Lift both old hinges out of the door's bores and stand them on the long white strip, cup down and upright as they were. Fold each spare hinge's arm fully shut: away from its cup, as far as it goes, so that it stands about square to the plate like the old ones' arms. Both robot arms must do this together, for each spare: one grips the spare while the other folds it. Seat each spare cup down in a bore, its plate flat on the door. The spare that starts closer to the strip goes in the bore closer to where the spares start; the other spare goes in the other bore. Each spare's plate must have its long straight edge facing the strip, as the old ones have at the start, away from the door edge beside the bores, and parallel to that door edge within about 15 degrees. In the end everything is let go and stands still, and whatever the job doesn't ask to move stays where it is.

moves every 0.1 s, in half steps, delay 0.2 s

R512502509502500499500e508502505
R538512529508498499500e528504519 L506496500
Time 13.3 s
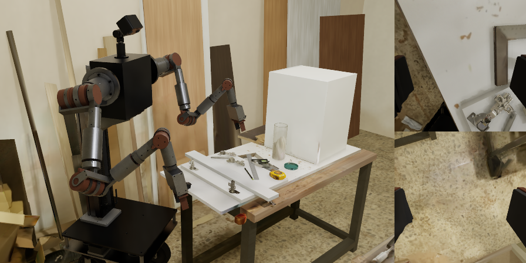C520 R486696566524597492533484407072e408669555 L567692775529595490529481406072e490675772

R576518562516494498500e555504540 L506496500
R606520598523490498500e583502557 L504498499
R628516630525486497500e601492572
R638510656520480497500e612480581
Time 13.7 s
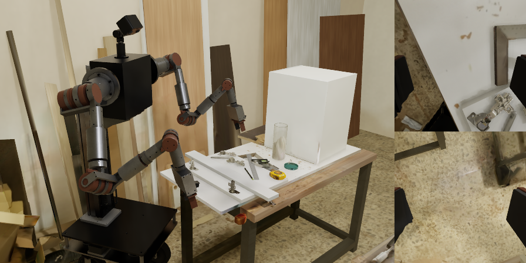C520 R497698576525597502536493407072e416670561 L566692775529595490529481406072e490675772

R633498673516476496500e615466588
R619488674509474495500e609454588
R601482661502476495500e598446582
R578480638496478495500e582444572
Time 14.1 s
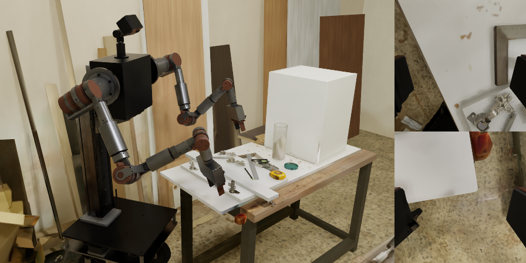C520 R525700610526594520549505413072e438665578 L566692775529595490529481406072e490675772

R555482604494482496500e558452555
R532490559495488498500e533470533
R512496517e512488510
hold
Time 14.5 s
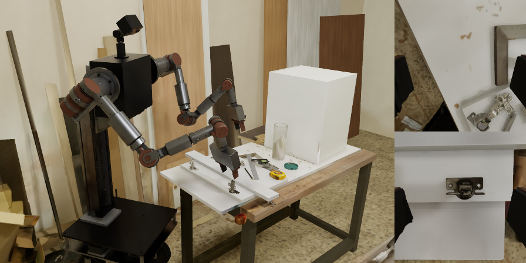C520 R539697636527594523560503420072e453656591 L566692775529595490529481406072e490675772

R499504492
R499504492
R498504494
R499502496
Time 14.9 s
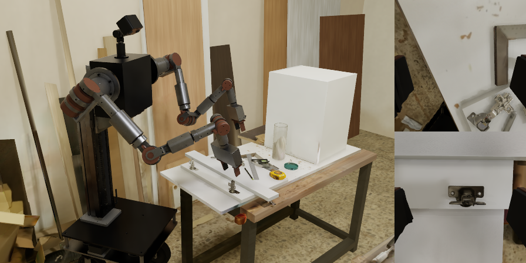C520 R541695639527594523562501422072e455654593 L566692775529595490529481406072e490675772

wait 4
R501512497
R502524495
R502528493
R502528493
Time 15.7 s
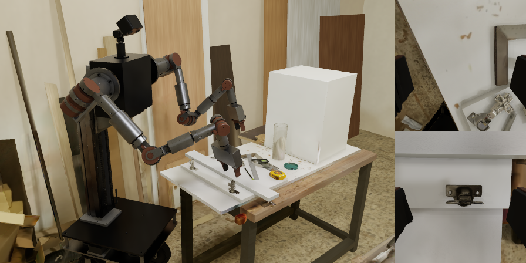C520 R541697638527594522562501422072e454654592 L566692775529595490529481406072e490675772

R502526493
R501526496
R499528498
R500530500
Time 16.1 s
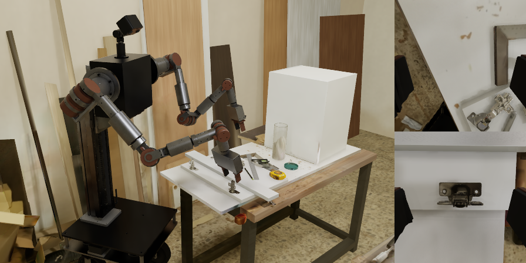C520 R542702636527594522562501422072e453656592 L566692775529595490529481406072e490675772

R500530500
R498518501
R498516501
R500522500
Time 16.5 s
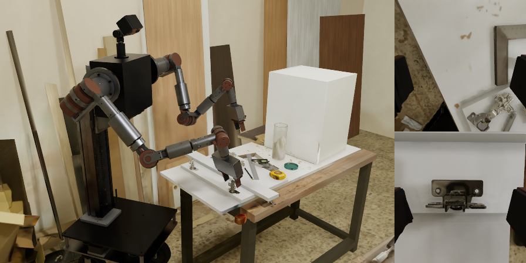C520 R542708636527594522562501421072e452658593 L566692775529595490529481406072e490675772

R500520500500502500495
R498512501500502500495
R498504501500500500491
R500502500500500500491
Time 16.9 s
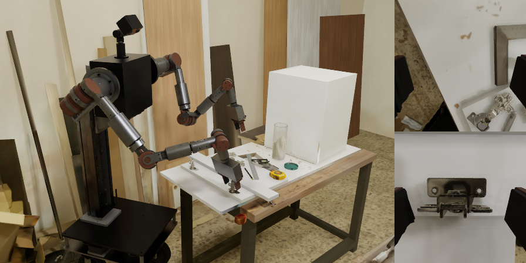C520 R542711636527594522562500421069e451659593 L566692775529595490529481406072e490675772

R500500500500500500491
R500500500500500500491
R500488500500500500491
R500476500500500500491
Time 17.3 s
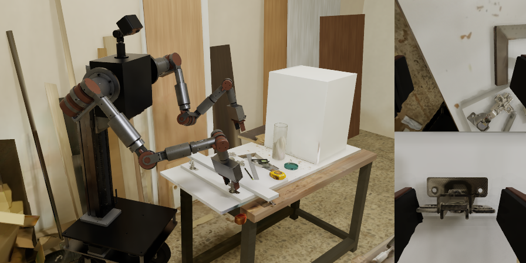C520 R542712636527594522562500421057e451659593 L566692775529595490529481406072e490675772

R502482499500500500491
R503482501500500500495
R503476503500500500495
R506472504499500498495
